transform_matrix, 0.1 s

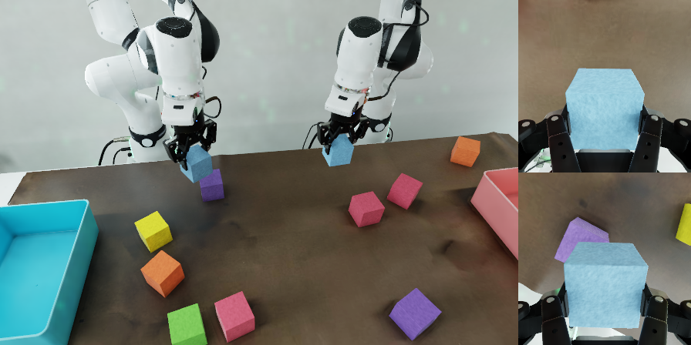R 307 -226 148, 1 -1 -100, 59 -81 1, 61. L 281 169 126, -1 0 -100, 11 -99 -1, 61. Camera 963 -139 728, -71 9 -70, 12 99 0
right matrix: 0.810 0.586 0.013 0.307 0.586 -0.810 -0.009 -0.226 0.005 0.014 -1.000 0.148; gripper: 0.061
left matrix: 0.994 0.109 -0.006 0.281 0.109 -0.994 0.005 0.169 -0.006 -0.006 -1.000 0.126; gripper: 0.061

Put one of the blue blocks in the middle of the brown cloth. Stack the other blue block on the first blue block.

right matrix: 0.859 0.512 0.005 0.344 0.512 -0.859 0.000 -0.185 0.005 0.002 -1.000 0.145; gripper: 0.022
left matrix: 0.994 0.108 -0.004 0.281 0.108 -0.994 0.004 0.169 -0.003 -0.005 -1.000 0.126; gripper: 0.021
